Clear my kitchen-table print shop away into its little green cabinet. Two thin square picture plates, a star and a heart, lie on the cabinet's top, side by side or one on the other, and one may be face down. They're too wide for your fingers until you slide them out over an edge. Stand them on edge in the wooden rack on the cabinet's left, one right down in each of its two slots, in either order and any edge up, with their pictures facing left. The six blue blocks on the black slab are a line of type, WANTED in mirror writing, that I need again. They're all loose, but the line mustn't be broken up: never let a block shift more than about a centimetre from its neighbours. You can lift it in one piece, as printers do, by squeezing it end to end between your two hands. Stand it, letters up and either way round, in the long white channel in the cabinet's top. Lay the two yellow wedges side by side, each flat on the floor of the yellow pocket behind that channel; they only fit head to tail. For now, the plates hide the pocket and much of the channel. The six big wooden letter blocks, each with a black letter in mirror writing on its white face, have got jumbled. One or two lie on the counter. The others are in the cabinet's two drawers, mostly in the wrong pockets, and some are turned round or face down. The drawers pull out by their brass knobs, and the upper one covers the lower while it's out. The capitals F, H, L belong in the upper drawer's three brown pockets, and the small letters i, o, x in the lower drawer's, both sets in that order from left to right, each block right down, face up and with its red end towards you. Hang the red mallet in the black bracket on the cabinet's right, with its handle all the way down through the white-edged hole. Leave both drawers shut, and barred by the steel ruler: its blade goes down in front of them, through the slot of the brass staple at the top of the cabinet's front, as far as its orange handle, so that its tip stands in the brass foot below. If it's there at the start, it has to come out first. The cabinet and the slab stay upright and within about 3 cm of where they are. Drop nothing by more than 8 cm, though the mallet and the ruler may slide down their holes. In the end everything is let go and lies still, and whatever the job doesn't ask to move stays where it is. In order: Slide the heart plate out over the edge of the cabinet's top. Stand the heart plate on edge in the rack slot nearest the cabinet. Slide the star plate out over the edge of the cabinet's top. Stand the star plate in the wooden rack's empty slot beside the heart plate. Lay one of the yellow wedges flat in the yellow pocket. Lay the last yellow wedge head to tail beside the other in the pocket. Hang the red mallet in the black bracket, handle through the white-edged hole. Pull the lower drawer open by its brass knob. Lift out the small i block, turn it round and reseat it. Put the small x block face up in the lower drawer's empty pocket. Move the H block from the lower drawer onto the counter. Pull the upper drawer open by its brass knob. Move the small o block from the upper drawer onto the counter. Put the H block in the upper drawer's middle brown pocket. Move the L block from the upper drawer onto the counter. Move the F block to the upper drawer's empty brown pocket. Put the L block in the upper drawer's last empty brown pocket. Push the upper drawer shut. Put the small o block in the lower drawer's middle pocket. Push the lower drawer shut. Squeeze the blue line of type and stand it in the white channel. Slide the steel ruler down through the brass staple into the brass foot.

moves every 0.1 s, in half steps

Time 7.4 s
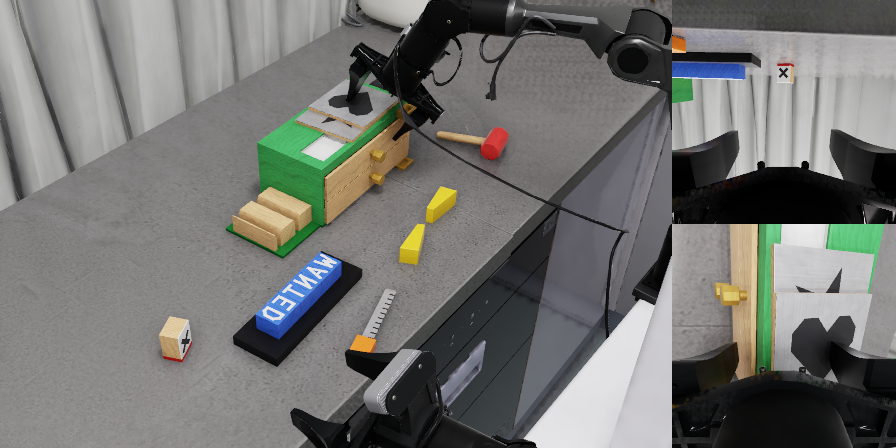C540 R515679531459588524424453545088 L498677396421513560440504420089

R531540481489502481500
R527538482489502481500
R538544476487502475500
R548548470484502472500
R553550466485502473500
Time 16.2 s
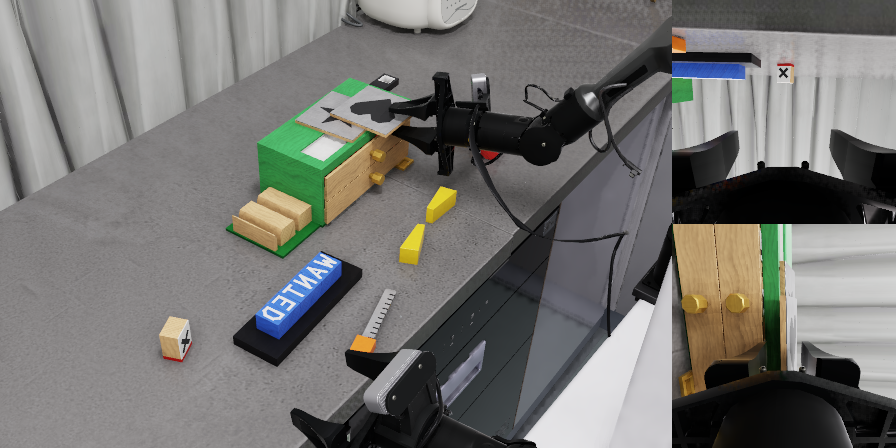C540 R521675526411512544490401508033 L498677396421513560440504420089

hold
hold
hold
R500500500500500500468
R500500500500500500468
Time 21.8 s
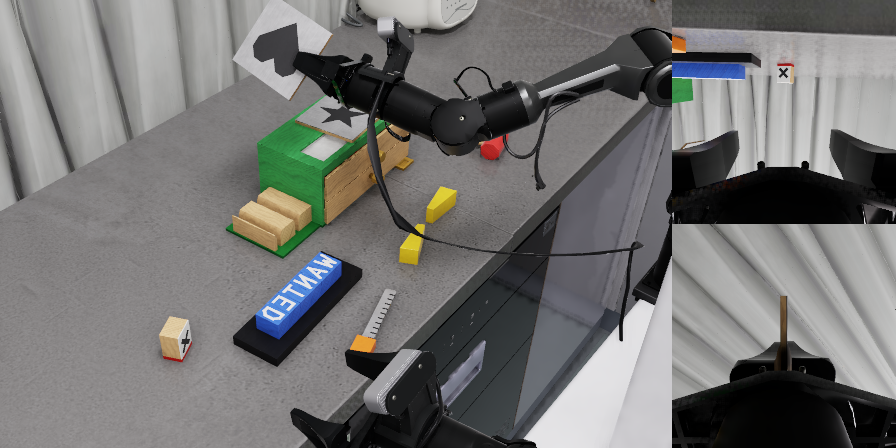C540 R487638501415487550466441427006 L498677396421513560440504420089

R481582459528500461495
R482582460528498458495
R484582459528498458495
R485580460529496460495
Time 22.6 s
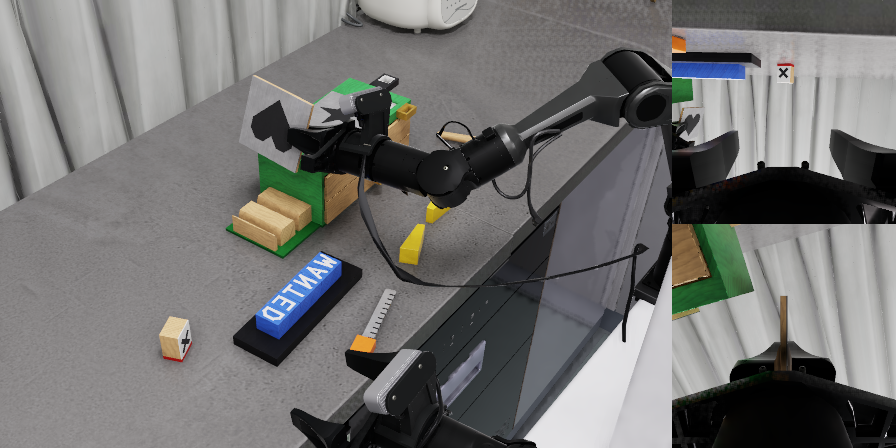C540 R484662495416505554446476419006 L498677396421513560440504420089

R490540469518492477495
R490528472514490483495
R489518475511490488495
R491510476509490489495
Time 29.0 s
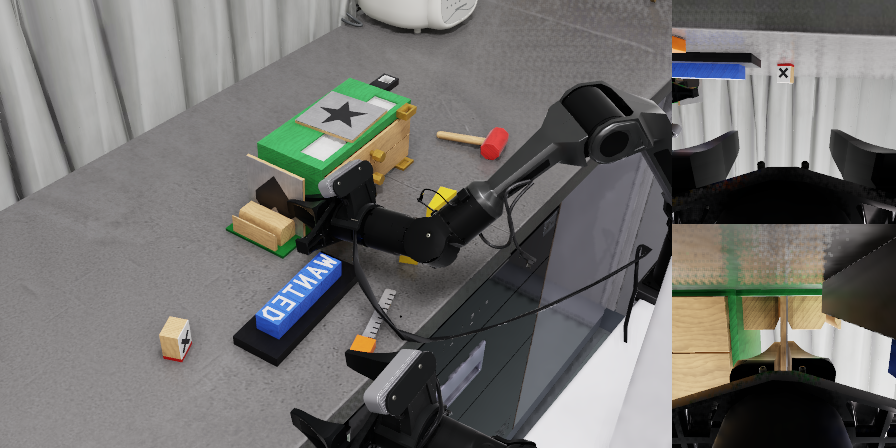C540 R484688491419516556443500418006 L498677396421513560440504420089

hold
hold
hold
R500502500499500498518
R500502500499500498518
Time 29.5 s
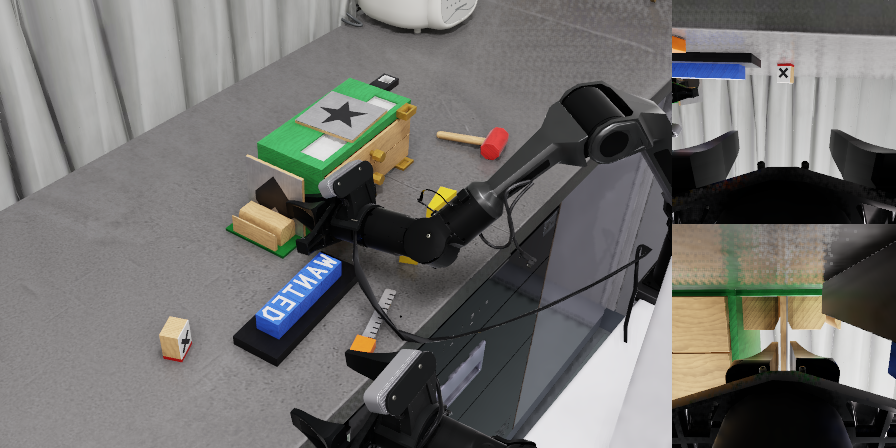C540 R484689491419516556443500418016 L498677396421513560440504420089

R499502498499500498513
hold
hold
hold
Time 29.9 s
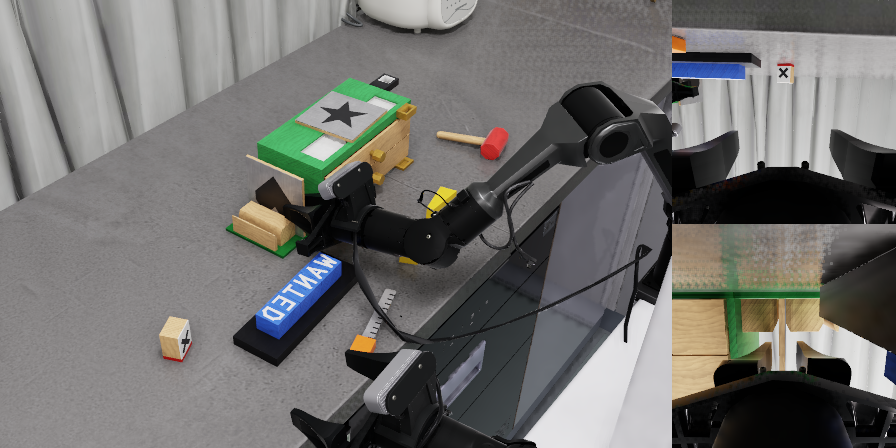C540 R483689491419516556443500418023 L498677396421513560440504420089

hold
R501476502
R500454500
R500434500500498500500
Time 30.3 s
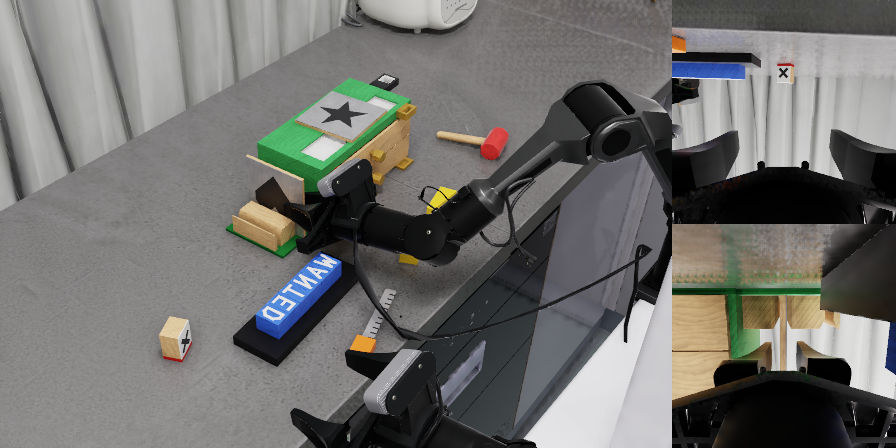C540 R484687491419518556443500418023 L498677396421513560440504420089

R499422498
R508430501488490505500
R517442501475484511500
R524452506463480512500
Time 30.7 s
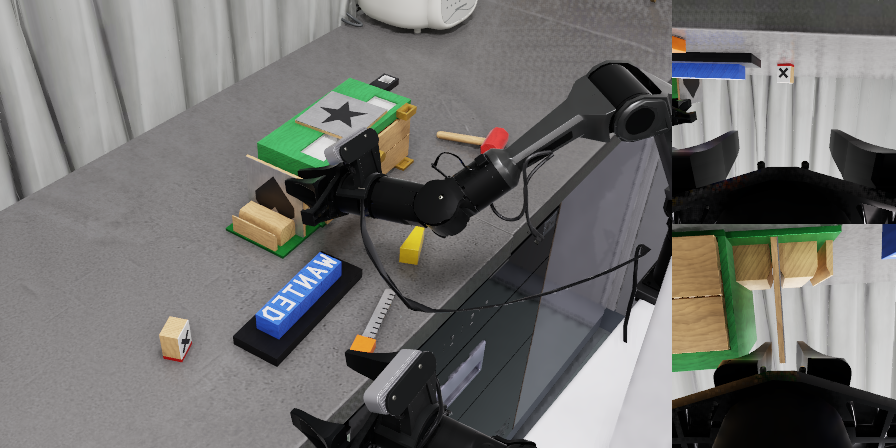C540 R485676490416519550448491415023 L498677396421513560440504420089

R525456508459478513500
R526458507456478513500
R526458507456480513500
R529460507455482512500
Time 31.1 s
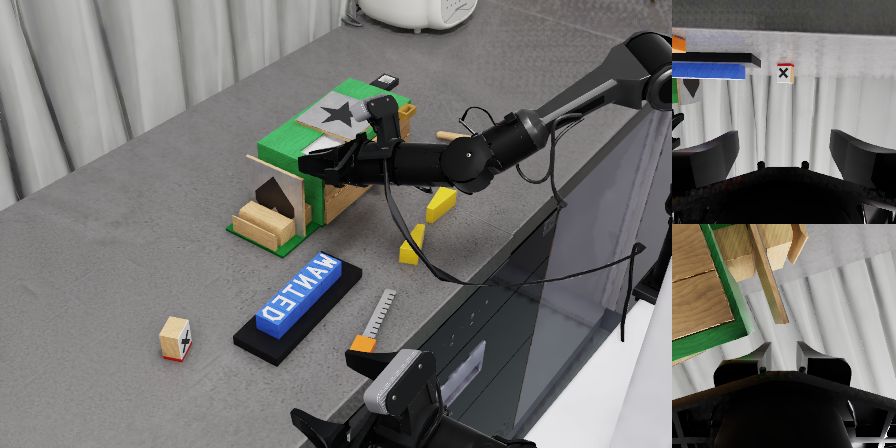C540 R489669491409522535459465416023 L498677396421513560440504420089

R529460510454484510500
R532460513451486507500
R534458516450486506500
R531468516457490502500
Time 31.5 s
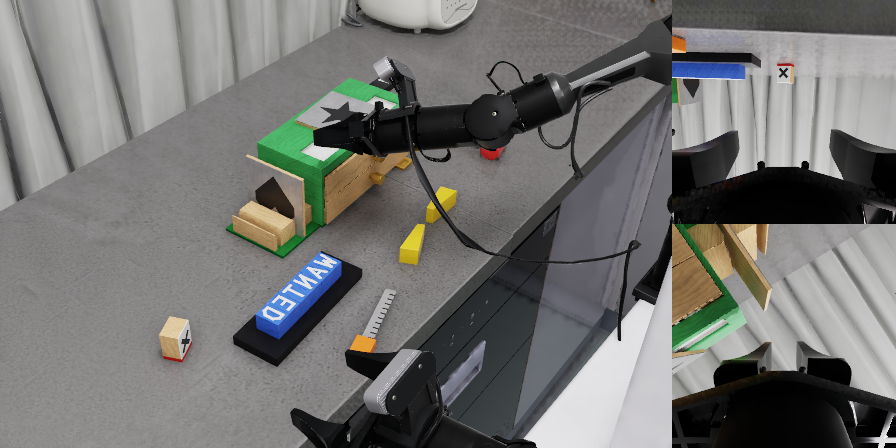C540 R494660492405525521468441426023 L498677396421513560440504420089

R526476515464494501500
R523484515470498499500
R521488516469498497500
R522488523471500496520
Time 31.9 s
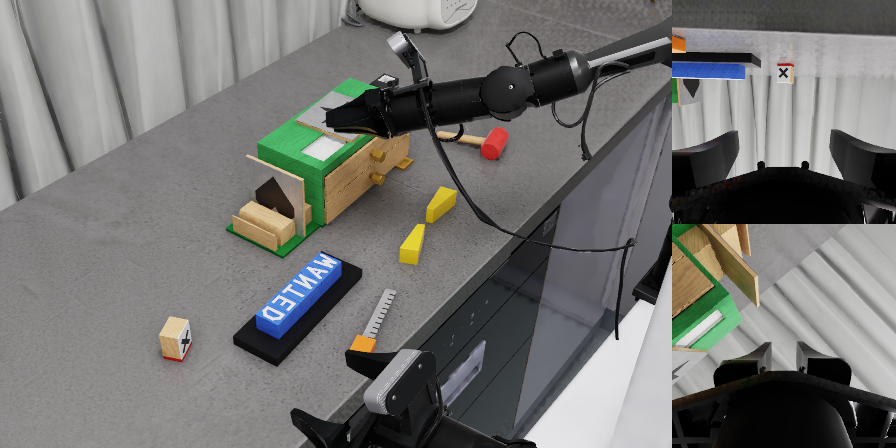C540 R497656493405527515470431434023 L498677396421513560440504420089

R523490528469502494520
R522490529472504495510
R522486529471504496500
R526490541462510492521
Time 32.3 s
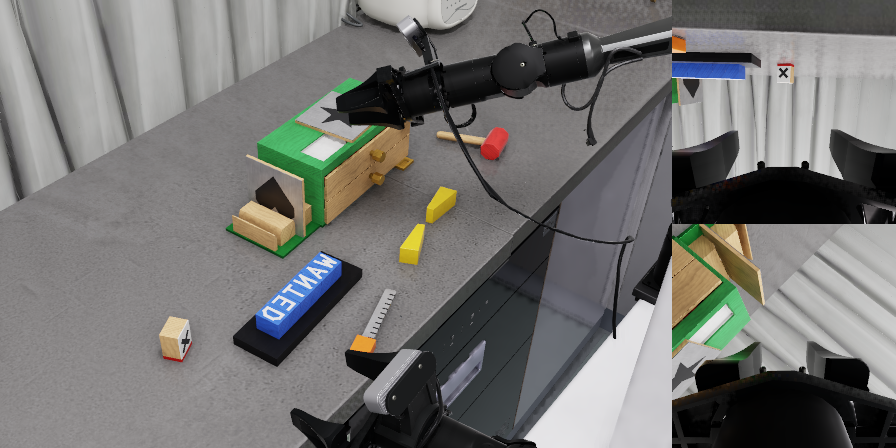C540 R502653496406532511468423445048 L498677396421513560440504420089

R529494554453514487521
R525510558449518480530
R519524557451520476521
R512538552457520474515
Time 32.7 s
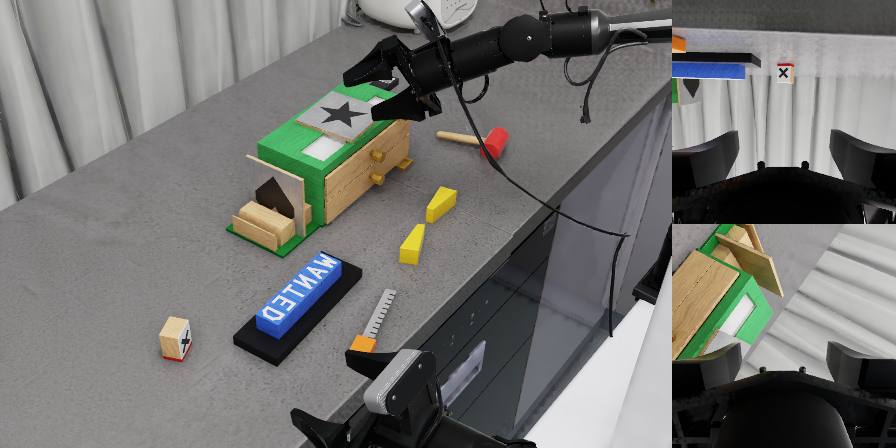C540 R508654505411544510455417467084 L498677396421513560440504420089

R507544549456522472506
R500554544457524471500
R498558541459526469500
R498558538461528470500
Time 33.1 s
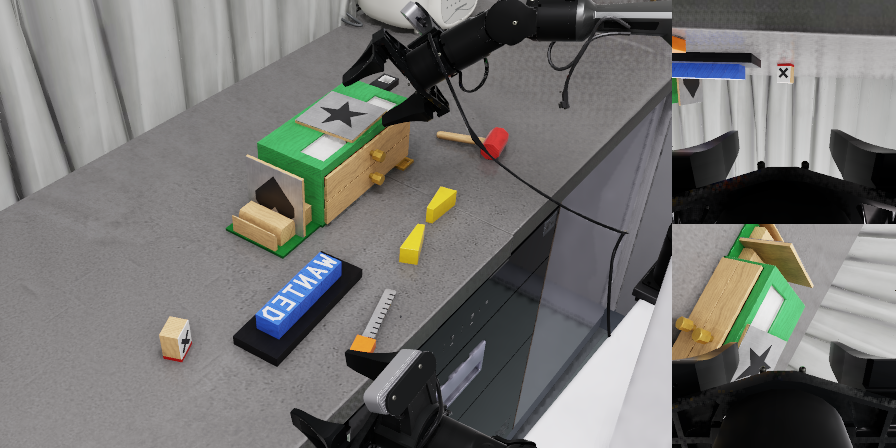C540 R510660511421561511438422490088 L498677396421513560440504420089

R498558535463530468500
R500556537467532467500
R502556537470534468500
R503554534476534471500
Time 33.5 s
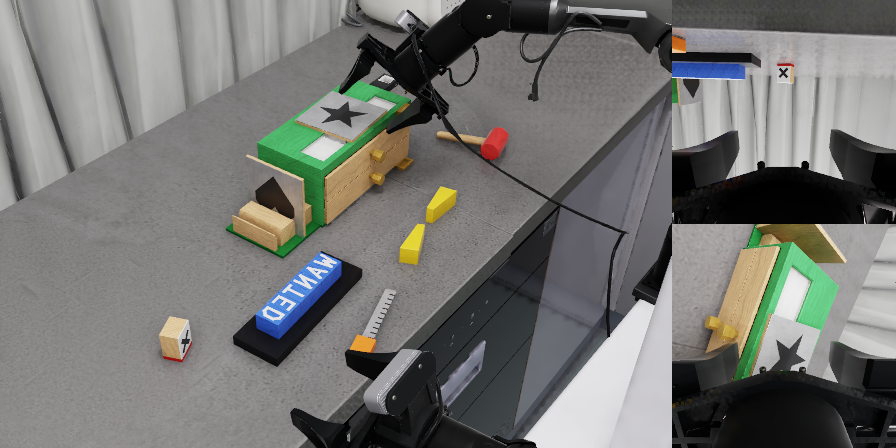C540 R511667517436575515426434511088 L498677396421513560440504420089

R502550530479532475500
R501542523483528480500
R500532513487518485500
R501528507490516488500
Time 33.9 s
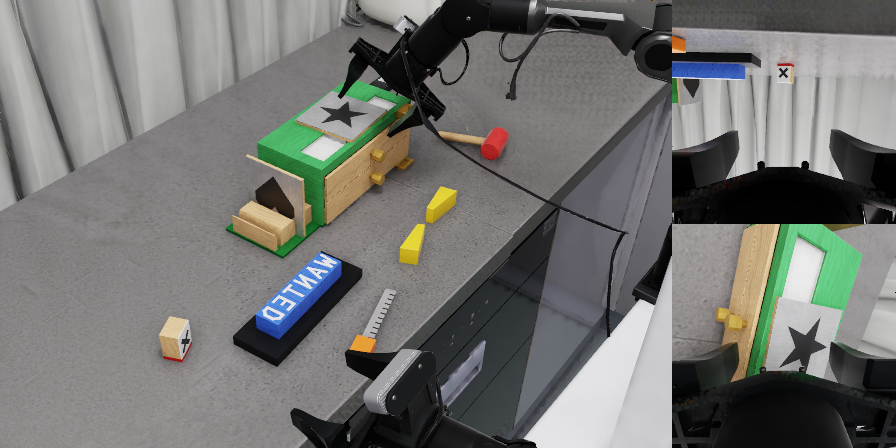C540 R511672522445581519422442524088 L498677396421513560440504420089

R500526503490514488500
R500528503490514488500
R500530503490514488500
R500530503490514488500
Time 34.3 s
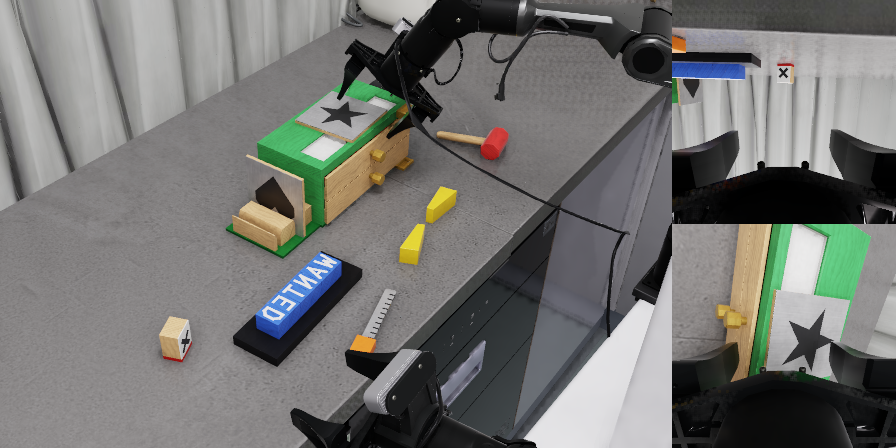C540 R511674524451584522422446532088 L498677396421513560440504420089

R501528502491514489500
R503524497492508491500
R503518495492504494500
R502516493493502495500
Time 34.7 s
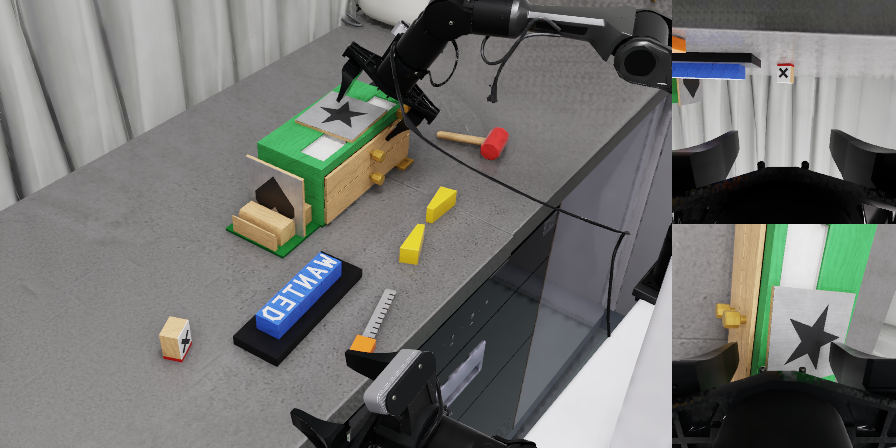C540 R511675525454586524422448536088 L498677396421513560440504420089

R504514492493502495500
R504514492493500495500
R504516492493500495500
R502512493495500497500
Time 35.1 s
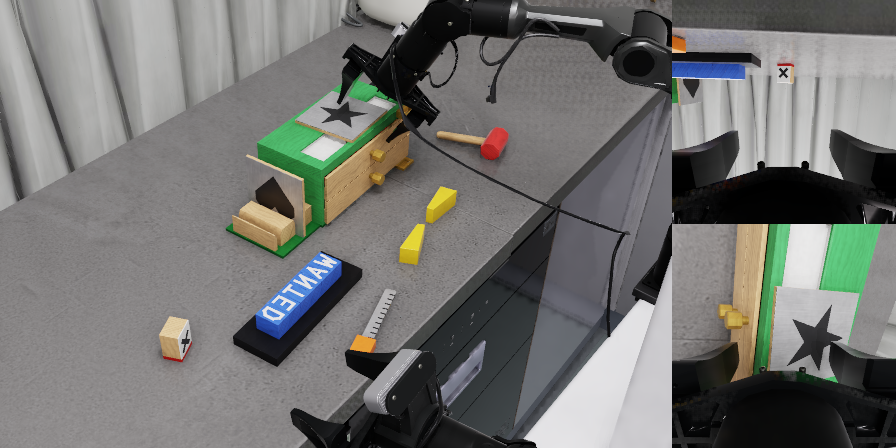C540 R511676525455587523422450537088 L498677396421513560440504420089

R500508494
R500504494
hold
hold
